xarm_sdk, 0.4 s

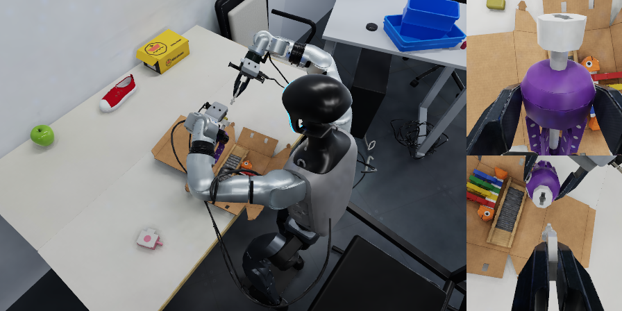R 320 -77 258, -1 70 -71, 84 40 38, 6. L 299 37 171, 3 -55 -84, -100 -9 2, 57. Camera -145 516 958, 37 -46 -81, -78 -63 0
right.set_servo_cartesian([320.1, -77.1, 258.0, 152.2, -36.1, 132.6])
right.set_gripper_position(60)
left.set_servo_cartesian([299.2, 37.3, 170.6, 178.4, -33.1, -84.2])
left.set_gripper_position(606)

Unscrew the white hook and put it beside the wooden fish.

right.set_servo_cartesian([328.5, -127.0, 231.7, 147.8, -30.1, 139.6])
right.set_gripper_position(0)
left.set_servo_cartesian([294.3, 27.8, 143.1, 178.6, -23.5, -82.3])
left.set_gripper_position(420)
